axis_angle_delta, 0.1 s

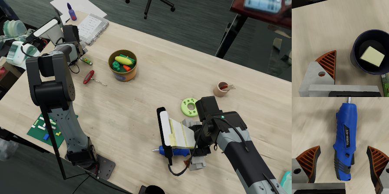R 190 -73 86, -16 21 -97, 85 52 -3, 94. L 370 595 52, 17 65 -74, 96 -27 -2, 108. Camera 4 10 796, 40 17 -90, 41 -91 1

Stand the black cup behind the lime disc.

right position: 0.0 0.0 0.0; gripper: 9.4
left position: 1.2 1.3 -1.6; rotation: -0.55 -0.20 -0.81 1.9; gripper: 10.4
